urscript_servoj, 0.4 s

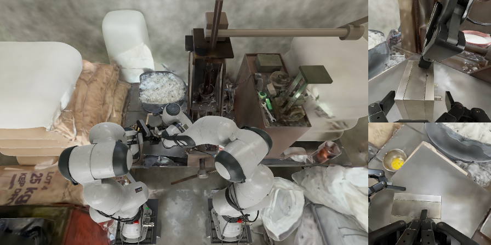R joints 9 4 29 -134 -10 157 14, 474 94 205, 29 17 -94, 52 -85 0, 0. L joints 24 -4 -20 -156 -100 129 147, 456 138 169, 45 -74 -50, -85 -52 0, 89. Camera -171 -8 1266, 54 -1 -84, -1 -100 0
servoj([0.1551, 0.0723, 0.5010, -2.3357, -0.1752, 2.7377, 0.2357]) # right
rq_move(254) # right
servoj([0.4102, -0.0657, -0.3575, -2.7282, -1.7488, 2.2430, 2.5742]) # left
rq_move(1) # left

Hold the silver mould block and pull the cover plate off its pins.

servoj([0.1599, 0.0964, 0.4935, -2.3375, -0.1997, 2.7548, 0.2527]) # right
rq_move(255) # right
servoj([0.4153, -0.0657, -0.3606, -2.7287, -1.7483, 2.2424, 2.5742]) # left
rq_move(114) # left
